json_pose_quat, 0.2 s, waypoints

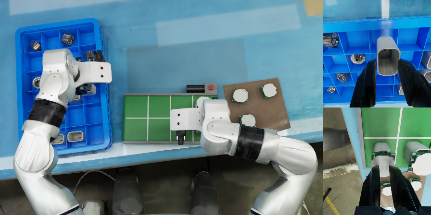R 263 -94 96, 0 -1 -100, 100 1 0, 13. L 356 218 113, 0 1 -100, -99 -11 0, 27. Camera 159 -10 859, 19 4 -98, 2 -100 -3
{"right": {"position": [0.263, -0.094, 0.096], "rotation": [0.003, 0.705, 0.710, -0.003], "gripper": 0.013}, "left": {"position": [0.356, 0.218, 0.113], "rotation": [0.002, -0.746, 0.666, 0.003], "gripper": 0.027}}

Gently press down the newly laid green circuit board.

{"right": {"position": [0.259, -0.094, 0.094], "rotation": [-0.003, 0.705, 0.709, -0.008], "gripper": 0.017}, "left": {"rotation": [0.004, -0.747, 0.665, 0.003], "gripper": 0.018}}
